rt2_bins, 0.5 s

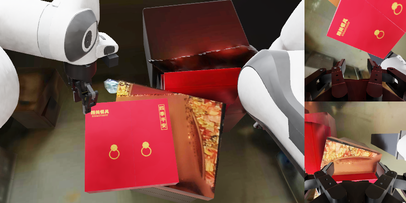R 323 -249 298, -2 0 -100, -100 -1 2, 85. L 391 188 239, -34 17 -93, -81 -56 19, 45. Camera 83 12 849, 44 -2 -90, -6 -100 0

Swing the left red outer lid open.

0 128 128 128 128 128 128 0 159 102 104 165 153 188 195
